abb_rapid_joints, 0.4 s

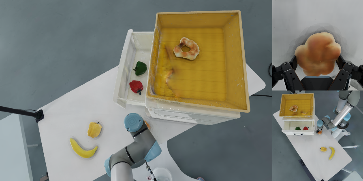R joints 124 -98 -134 -37 90 -89, 405 114 11, 0 0 -100, 83 55 0, 83. Camera 349 -4 890, 31 18 -93, 5 -98 -17
MoveAbsJ [124.2,-98.4,-134.3,-37.1,89.9,-88.7], vmax, fine, tool0;
g_MoveTo 83.1;

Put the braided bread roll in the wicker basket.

MoveAbsJ [124.0,-93.8,-132.7,-43.3,89.9,-88.9], vmax, fine, tool0;
g_MoveTo 43.2;
